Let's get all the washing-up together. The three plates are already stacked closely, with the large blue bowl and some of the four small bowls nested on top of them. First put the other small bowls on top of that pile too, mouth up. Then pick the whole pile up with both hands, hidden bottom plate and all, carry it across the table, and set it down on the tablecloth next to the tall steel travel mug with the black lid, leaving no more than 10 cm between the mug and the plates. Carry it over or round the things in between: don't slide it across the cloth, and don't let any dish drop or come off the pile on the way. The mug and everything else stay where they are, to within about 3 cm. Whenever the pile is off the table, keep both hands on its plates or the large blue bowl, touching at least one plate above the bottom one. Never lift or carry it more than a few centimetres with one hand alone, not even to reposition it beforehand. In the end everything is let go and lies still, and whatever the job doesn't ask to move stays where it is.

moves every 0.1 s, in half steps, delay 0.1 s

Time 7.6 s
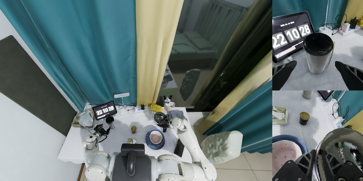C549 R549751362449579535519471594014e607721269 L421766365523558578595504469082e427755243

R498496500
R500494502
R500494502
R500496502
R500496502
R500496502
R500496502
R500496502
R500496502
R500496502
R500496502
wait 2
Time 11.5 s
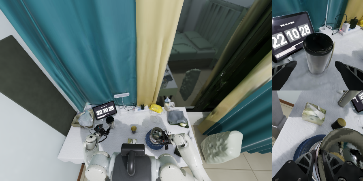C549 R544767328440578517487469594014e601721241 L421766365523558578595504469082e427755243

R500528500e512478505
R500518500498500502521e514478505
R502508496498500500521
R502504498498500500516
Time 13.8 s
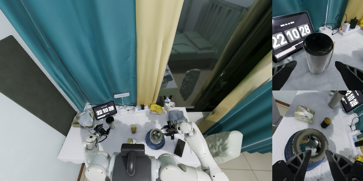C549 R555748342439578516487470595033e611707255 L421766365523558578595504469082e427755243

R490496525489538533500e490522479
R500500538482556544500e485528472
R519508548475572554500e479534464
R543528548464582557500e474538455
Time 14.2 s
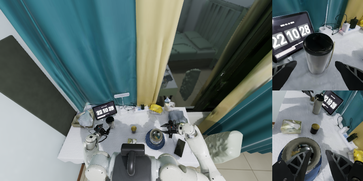C549 R554746349428562532525481595033e609711251 L421766365523558578595504469082e427755243

R567556539454588556500e470538453
R579584518447588553500e465538450
R582612488439582548500e461538450
R570628459433572544500e460534454
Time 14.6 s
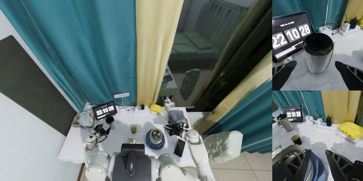C549 R568758356435550558575530559033e602719242 L421766365523558578595504469082e427755243

R550632437434560540500e460530458
R528622422440548536500e462526462
R508602420449536531500e467520469
R499576432462522522500e474512475
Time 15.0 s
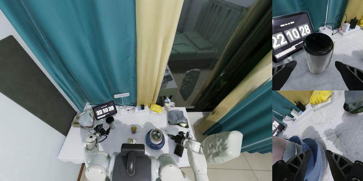C549 R577783343444559558575566504033e595725234 L421766365523558578595504469082e427755243

R496544455477512514500e485508486
R498518480489504505500e493502493
R499506494
hold
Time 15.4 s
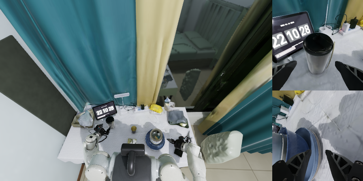C549 R576791336443563553569572489033e592726231 L421766365523558578595504469082e427755243

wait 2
L498498500502502504500e494498499
L492494503505508515500e476492496
L483488506507518529500e451480491
L483484508510530541500e429470491
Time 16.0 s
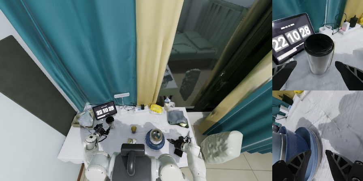C549 R576791336443563553569572489033e592726231 L420765365522558578593511465082e423753242

L491480509513540550500e415456490
L501480508515548556500e404444493
L518482506514554558500e401434500
L534488501512562557500e403426511
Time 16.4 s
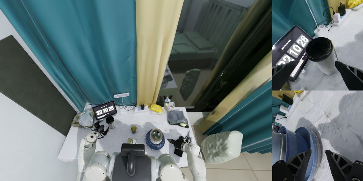C549 R576791336443563553569572489033e592726231 L420760367525558577567547443082e405743242

L551496493511568553500e406420521
L560506484507570549500e417418530
L561514474504568543500e428422535
L559518468501562534500e442430539
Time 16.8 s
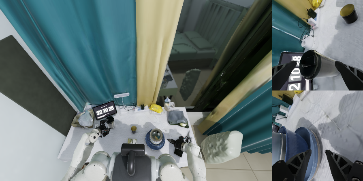C549 R576791336443563553569572489033e592726231 L431760365538564566511568427082e387728246

L549522467499554528500e456440536
L535518471498542520500e469456529
L520512480499524510500e484474517
L507506491500508504500e493490505
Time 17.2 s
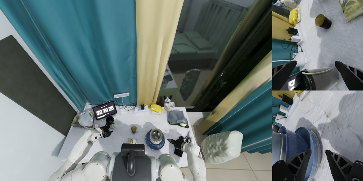C549 R576791336443563553569572489033e592726231 L440763359547572551474567430082e379717253

hold
hold
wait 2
L502500502e500500502
L506502503500502498500e502504504
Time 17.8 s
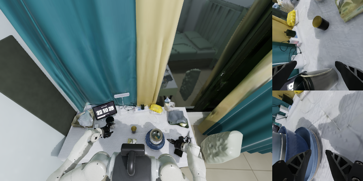C549 R576791336443563553569572489033e592726231 L441763359547573550472566430082e378716253

L512506505500502496500e503512506
L517508508501504492500e505520507
L525508509501506490500e509526509
L531510509501506490500e511530513
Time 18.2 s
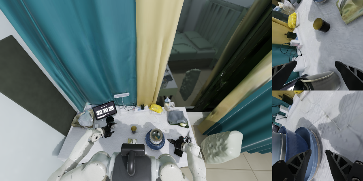C549 R576791336443563553569572489033e592726231 L444765360551571549472567432082e379719255

L541512510503508488500e512534519
L553512513503512486500e514538525
L561510512503516486500e515542534
L571508513504518484500e518542538
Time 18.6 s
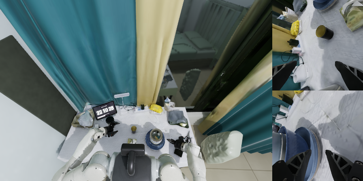C549 R576791336443563553569572489033e592726231 L453767362560565546473571435082e381725259

L581508512504520484500e520542544
L588506509505524486500e521540552
L596502503507526489500e522536558
L603502498507530489500e524532565
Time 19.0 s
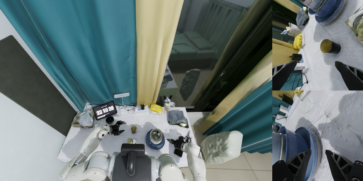C549 R576791336443563553569572489033e592726231 L470768363573557537470576442082e385733269

L605500492507534491500e525526571
L604500488509534495500e525520577
L602500482510536497500e526512579
L597504475510538501500e526506581
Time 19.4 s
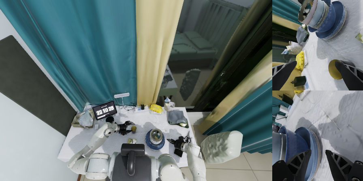C549 R576791336443563553569572489033e592726231 L491769361583552521461580455082e390738283

L585508472510538505500e526498581
L575512469511540507500e526490579
L563518468511538509500e525484577
L551522469511536511500e523478573
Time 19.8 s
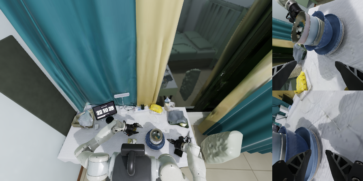C549 R576791336443563553569572489033e592726231 L508771354584554502448581474082e395737299

L539526472511534513500e523472569
L526530476513532515500e522470562
L514532481512528517500e521468554
L506530484510526517500e517468548
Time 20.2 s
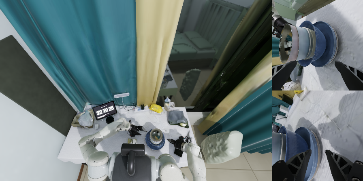C549 R576791336443563553569572489033e592726231 L515776349577563487436577494082e399732312

L499528490509522515500e516468542
L494524495507518515500e513472533
L492522497507514513500e511478527
L494514497505510509500e508482519
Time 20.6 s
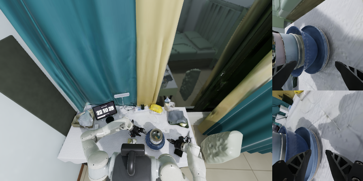C549 R576791336443563553569572489033e592726231 L515782347567571481429569508082e402726320

L494510497502506504500e505490511
Le503496506
hold
hold
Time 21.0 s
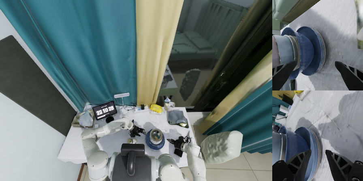C549 R576791336443563553569572489033e592726231 L514783347565574480427567511082e403724322

hold
hold
R492500503 L496510498502502500460
R482500504500502498500 L490522497502500500460
R480496504 L490522495500498500465
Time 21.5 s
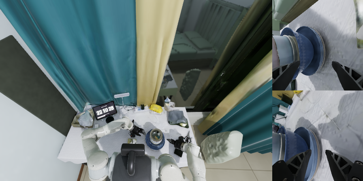C549 R576791336444564553569571488033e592726231 L514784347565574480427567513059e403724321

R482502504e526468505 L498524496500498502484
R487512505e537458512 L510524497500500500494
R487524493 L515526495
R490518495 L508520497
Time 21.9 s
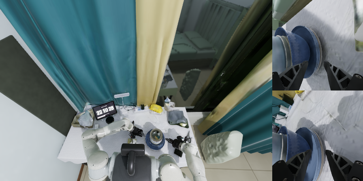C549 R572792337444563554569571488033e595723232 L514789346565574481427567513034e403726321

R494514499e521478512 L510520497
R494514503e525474514 L513522495
R492520495 L513524495
R492516495 L510522497
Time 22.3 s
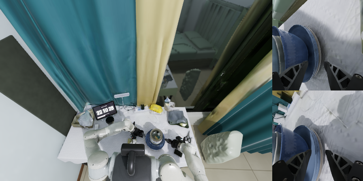C549 R571795337444563554569571488033e598720233 L516793346565574480427567513034e406728321

R492512501 L512518497
R492510503e511490511 L512516497e511500507
R492508503e513488511 L510516497e511498509
R494510497 L508514501
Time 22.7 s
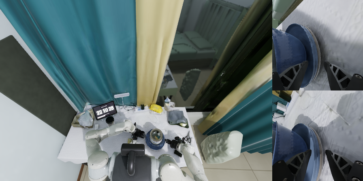C549 R569797337444563554569571488033e598720235 L519797345565574480427567513034e408730322

R494510497 L508510501
R494506501 L508510499
R496504502 L506510497
R496504502 L506508497
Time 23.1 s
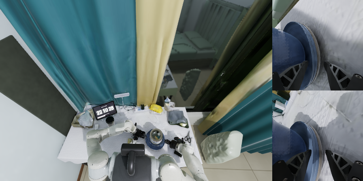C549 R568799337444563553569571488033e599720235 L520798345565574480427567513034e410730322

R494504501 L506506499
R496502502 L506508499
R496502502 L506508497
R496502504 L508506497
